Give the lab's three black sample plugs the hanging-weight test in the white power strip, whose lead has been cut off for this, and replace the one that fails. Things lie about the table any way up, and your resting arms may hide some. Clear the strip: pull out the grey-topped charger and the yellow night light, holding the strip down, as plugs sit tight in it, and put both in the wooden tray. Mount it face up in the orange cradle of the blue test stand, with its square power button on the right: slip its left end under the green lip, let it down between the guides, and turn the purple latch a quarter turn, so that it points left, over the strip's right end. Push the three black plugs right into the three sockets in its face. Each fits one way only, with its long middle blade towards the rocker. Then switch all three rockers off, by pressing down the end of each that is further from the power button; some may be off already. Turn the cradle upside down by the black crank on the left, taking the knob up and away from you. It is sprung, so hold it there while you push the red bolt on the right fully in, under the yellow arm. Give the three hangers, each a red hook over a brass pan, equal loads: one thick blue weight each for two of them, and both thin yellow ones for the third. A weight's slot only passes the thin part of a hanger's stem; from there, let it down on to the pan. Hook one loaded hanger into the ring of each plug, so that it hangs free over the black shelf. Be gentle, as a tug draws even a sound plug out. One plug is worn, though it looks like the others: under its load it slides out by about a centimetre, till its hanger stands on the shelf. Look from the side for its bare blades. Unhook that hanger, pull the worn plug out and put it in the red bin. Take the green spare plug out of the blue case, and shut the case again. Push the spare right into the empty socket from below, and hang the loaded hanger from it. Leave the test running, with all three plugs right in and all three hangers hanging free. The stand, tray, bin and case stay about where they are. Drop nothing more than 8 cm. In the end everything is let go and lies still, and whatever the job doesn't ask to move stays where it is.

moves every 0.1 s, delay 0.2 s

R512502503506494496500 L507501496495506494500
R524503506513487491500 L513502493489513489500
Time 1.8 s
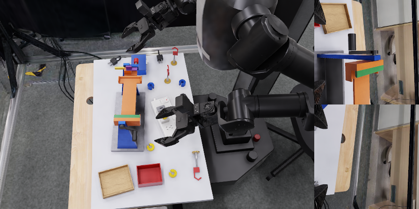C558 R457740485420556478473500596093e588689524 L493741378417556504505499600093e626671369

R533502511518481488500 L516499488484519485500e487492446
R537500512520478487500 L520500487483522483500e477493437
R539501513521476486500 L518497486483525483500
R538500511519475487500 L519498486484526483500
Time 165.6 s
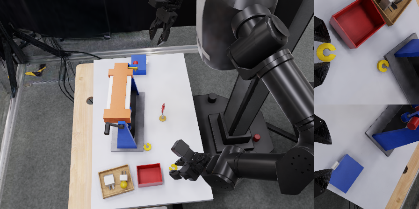C558 R495748499462587467434500575044e541624572 L514781358455584531557500582034e593658320

L487499569502531502490
L486499569503530502490
L487498570503530501490
L487499569503530501490
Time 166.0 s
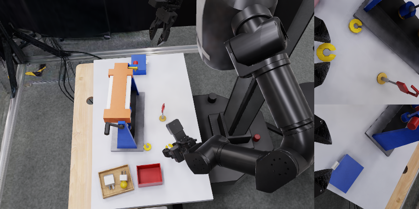C558 R495748499462587467434500575044e541624572 L511781382471583548586499552034e584667321

L488500560502524501490
L490501551502518501490
L494502534501509501490
L496503522501503501490
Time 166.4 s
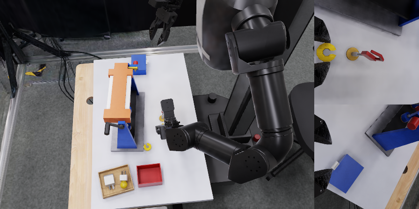C558 R495748499462587467434500575044e541624572 L507781409493581558599499513034e573681329

L500503509
L500501504
hold
hold
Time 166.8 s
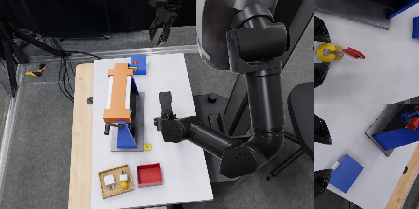C558 R495748499462587467434500575044e541624572 L506782414493580559599500511034e570685333

L500501505
L500501510501500500490
L500500514
L499500513
L498500513
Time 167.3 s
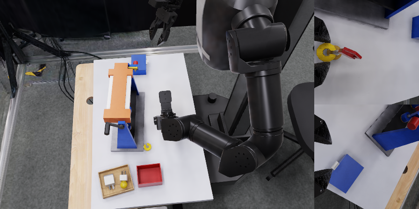C558 R495748499462587467434500575044e541624572 L506782417494580559599500511034e570686334

L498500514
L499506511
L500511507
L500510502
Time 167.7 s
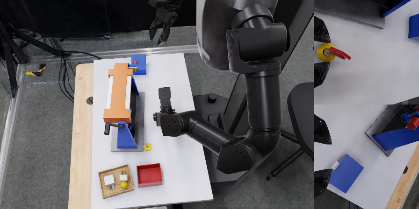C558 R495748499462587467434500575044e541624572 L505783422493580560599500511034e569688337

L500508501
L499509500
L500510500
L500508501
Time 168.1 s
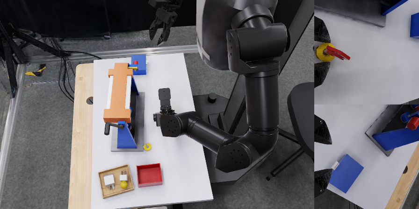C558 R495748499462587467434500575044e541624572 L505786422494580560599500511034e568690338

L500507501
L500508501
L500508500
L500505501
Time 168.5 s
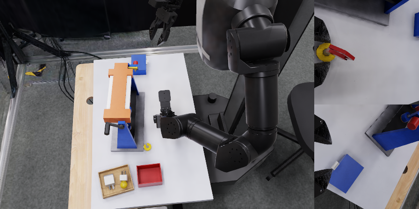C558 R495748499462587467434500575044e541624572 L505790422494580560599500511034e568691340

L499502501500500500514
L500501500500500500512
L501501499500500500510
hold
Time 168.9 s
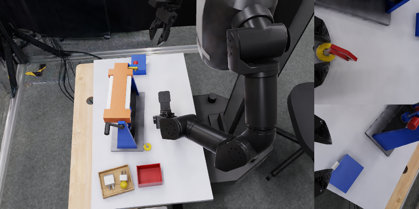C558 R495748499462587467434500575044e541624572 L505791422494580560599500511041e567691340

hold
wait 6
L501493490
L502486480
L498481467499495500500
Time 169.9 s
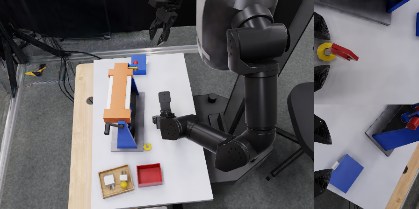C558 R495748499462587467434500575044e541624572 L506790421494580560599500511044e568689338

L496479462498491500500
L490486463495480498500
L484493468494471497500
L484495474496467497505
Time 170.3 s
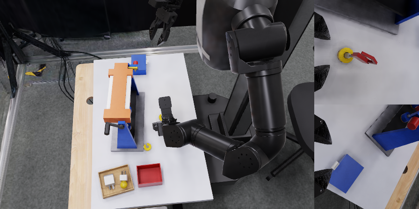C558 R495748499462587467434500575044e541624572 L504784406486582555596499527044e574684333

L483495474497467499505
L482495473499466500500
L482495472500466501500
L483496474501469502500
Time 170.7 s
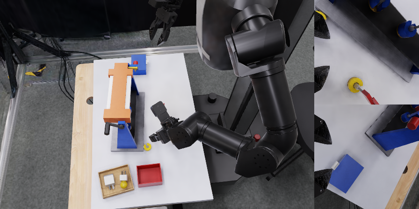C558 R495748499462587467434500575044e541624572 L498784396468586541577499563048e582685336

L485496477501471502500
L489498482501477502500e520512534
L491497487501483502500
L495498493501491501500
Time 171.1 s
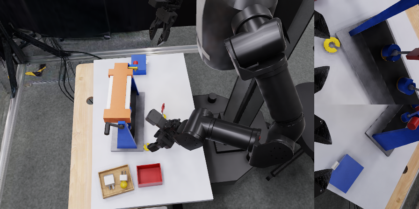C558 R495748499462587467434500575044e541624572 L491783385451584522542500591049e592689347

L497498499
L498499501
hold
hold
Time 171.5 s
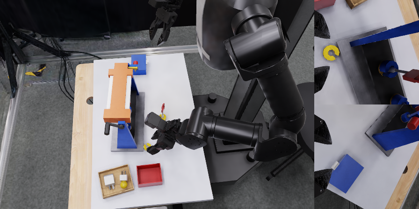C558 R495748499462587467434500575044e541624572 L490782383449584519534500594049e595691353

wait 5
L497511501
L494522502
L494526503
L495525504
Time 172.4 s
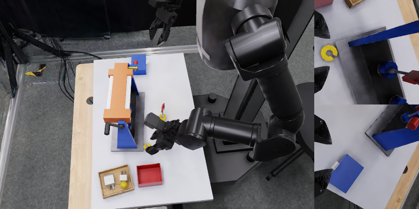C558 R495748499462587467434500575044e541624572 L488785383448584519534500594049e594692353

L497514502500501500473
L500505502500501500473
L500500500500500500479
L500501499500500500488
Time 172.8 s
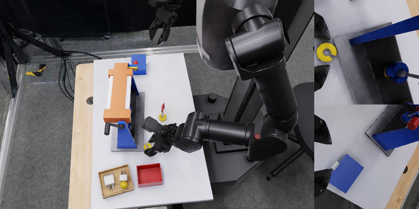C558 R495748499462587467434500575044e541624572 L487792384449584519535500594035e590694355

L500500499500500500488
L500500499500500500488
L501489499
L501478499
L498471499
L498470499
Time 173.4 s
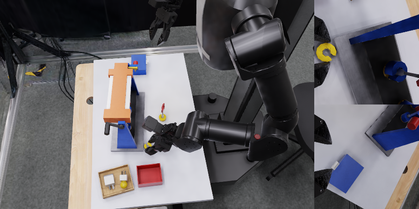C558 R495748499462587467434500575044e541624572 L487790384449584520535499594035e591694355

L499481499
L499492499
hold
hold
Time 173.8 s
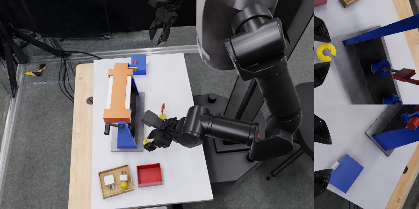C558 R495748499462587467434500575044e541624572 L487781384449584520535499594035e593692353

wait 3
L505500511499511500490
L510500522499522500490
L514500533499532500490
L517501537499537500490
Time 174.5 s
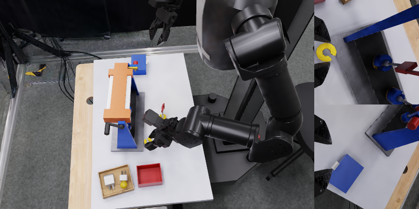C558 R495748499462587467434500575044e541624572 L489781388452584526548500588035e590690348

L520502538499539499490
L521503538499539499490
L518503536499534500490
L517504534499529500490
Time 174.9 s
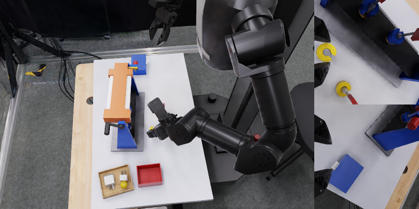C558 R495748499462587467434500575044e541624572 L495781402469584545582500557035e580686337

L513504526499516499490
L508504517500506499490
L505502510
L502501504
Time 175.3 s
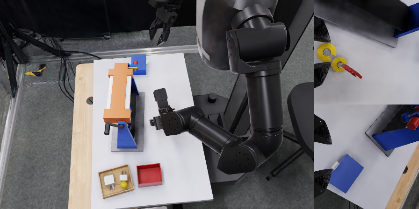C558 R495748499462587467434500575044e541624572 L501782414485585551596500528035e570686334

hold
hold
L502501506500500501490
L504501510500499502490
L507500514
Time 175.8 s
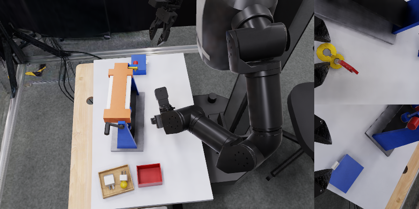C558 R495748499462587467434500575044e541624572 L502782415485584552596500527035e570687335

L508500515
L506500515
L507501514
L505505510
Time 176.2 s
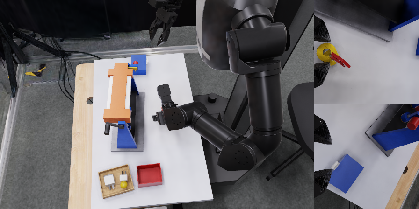C558 R495748499462587467434500575044e541624572 L504782420483584551596502528035e571689337

L503509505
L501511501
L500509500
L500508501
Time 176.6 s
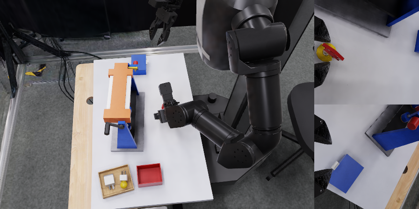C558 R495748499462587467434500575044e541624572 L505785422484584552596501528035e571690339

L500508501
L500508501
L499506501
L500503501500500500514
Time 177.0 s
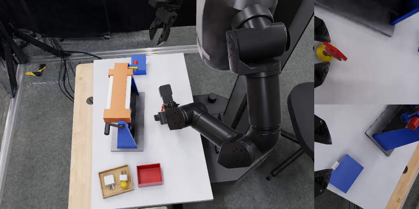C558 R495748499462587467434500575044e541624572 L505788422484584552596501528035e571691340

L500501501500500501511
L500501500500500500509
hold
hold
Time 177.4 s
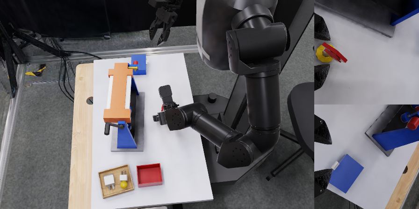C558 R495748499462587467434500575044e541624572 L504789422483584552596502528044e571691340

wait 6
R503504484497496502500 L504492491
R506509467494493504500 L507484481
R511514451491491505500 L507476466499498501500
R513517444490490506500 L507472460499495501500
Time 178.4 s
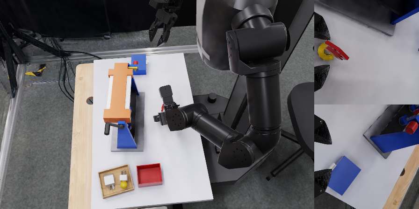C558 R495748495461585464431500573044e541628572 L506787421484584552596501528044e572689338

R514518441489489506494 L505467450499486500500
R514518441489489506494 L503464445498479499500
R513518442489489506492 L501462441498477499500
R513518442489489506494 L500461442498477500500
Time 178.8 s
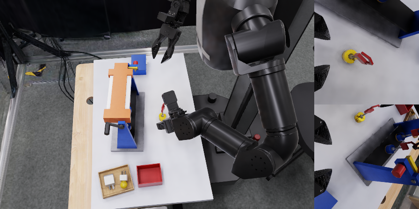C558 R500755470461573444420502559040e542649568 L509774401476585547589500546044e581675326

R512518443490489507493 L500462440498476500500
R513518443490489507495e513550472 L501462441498476499500
R512516447490490506494e513545471 L501465445498478499500e546476512
R509516453491492505500 L500467449498480500500e546488521
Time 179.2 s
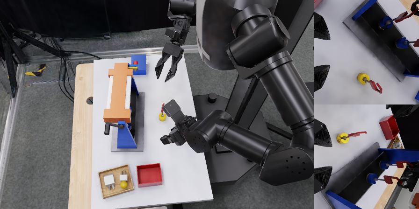C558 R504761449464561429412502547034e544667561 L509761382464585538571499570044e593661321

R506513465494494504495 L500474461499484500500
R505510474496495503500 L498479470498488501500
R502505487498497502500 L498488485499494501500
R500502496 L498495495
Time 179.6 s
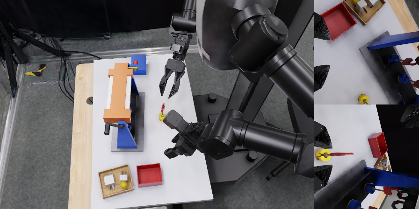C558 R509766430469549419407500536027e547681551 L510749364457587525550499587044e607655326

hold
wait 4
R497506493
R495512486
R494513483
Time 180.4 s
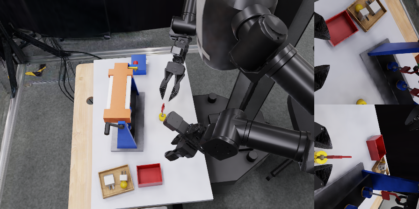C558 R508767429469549418406500535027e547683549 L510748362456586524548500588044e609655328

R494513485
R494512486
R494512485
R497507491
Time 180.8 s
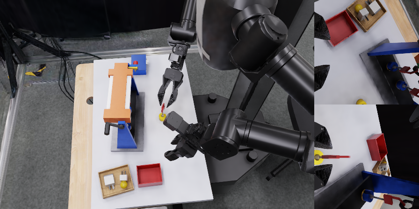C558 R506772423469548418406500535027e546688543 L509748362456586524548500587044e609655328

R499503497500500500473
R500501500500500500473
R500500500500500500481
R500499499500500500494
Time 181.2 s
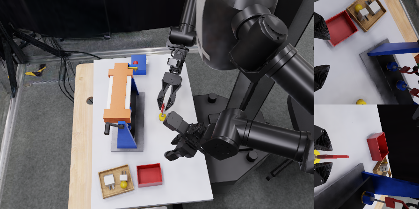C558 R505774420469548418406500535013e546691540 L509748362456586524548500587044e609655328

R500499499500500500493
R500499499500500500493
R500492499
R500484499
R499479499
R498478499
